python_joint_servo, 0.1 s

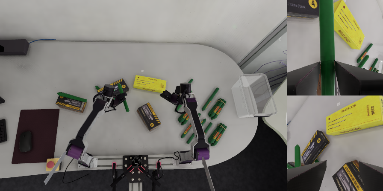R joints 4 92 73 -40 -31 33, 376 -176 196, 38 54 -75, -21 -74 -64, 48. L joints -22 97 73 -34 21 -53, 367 74 168, 34 -52 -79, 31 -73 61, 21. Camera -7 14 1301, 33 -6 -94, -2 -100 5
right.servo_j([0.067, 1.599, 1.266, -0.706, -0.540, 0.584])
right.gripper.move(0.048)
left.servo_j([-0.387, 1.691, 1.278, -0.593, 0.369, -0.925])
left.gripper.move(0.021)

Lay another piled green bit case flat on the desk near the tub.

right.servo_j([0.085, 1.653, 1.304, -0.648, -0.608, 0.596])
left.servo_j([-0.444, 1.751, 1.306, -0.496, 0.434, -0.906])
left.gripper.move(0.000)
